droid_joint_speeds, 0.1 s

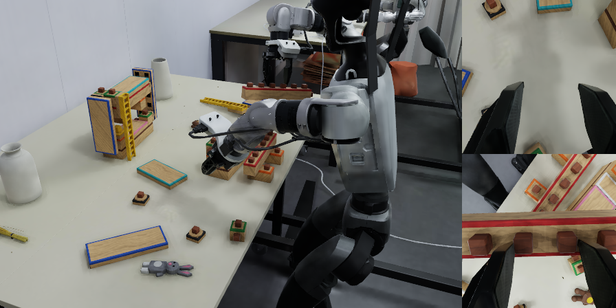R joints -96 -85 57 -18 35 12 91, 213 -119 207, -10 35 -93, 79 60 14, 45. L joints -92 121 -87 -29 -93 35 -12, 254 229 131, 57 -29 -77, -44 -90 1, 42. Camera -87 1000 638, 31 -81 -49, -93 -36 0

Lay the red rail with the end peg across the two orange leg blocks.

[-0.30, 1.00, 0.53, -0.35, -0.45, -0.42, -0.19, 1.00, 0.00, 0.00, 0.00, 0.00, 0.00, 0.00, 0.00, 0.50]
